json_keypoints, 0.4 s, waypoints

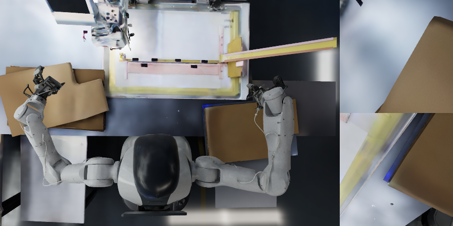R 357 -489 232, 18 1 -98, -82 -55 -15, 121. L 457 518 187, 86 -22 -46, -49 -58 -65, 121. Camera 268 -19 1421, 0 -4 -100, 1 -100 4
{"right": {"points": [335.7, -489.7, 349.9, 415.1, -450.7, 242.6, 299.2, -527.4, 221.1]}, "left": {"points": [353.7, 544.5, 241.8, 422.3, 477.1, 141.4, 491.7, 558.7, 232.3]}}

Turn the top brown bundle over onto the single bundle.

{"right": {"points": [278.8, -535.2, 330.2, 369.3, -513.6, 226.8, 234.9, -543.4, 198.5]}, "left": {"points": [413.1, 587.1, 268.7, 423.2, 553.0, 134.2, 535.1, 602.5, 203.7]}}
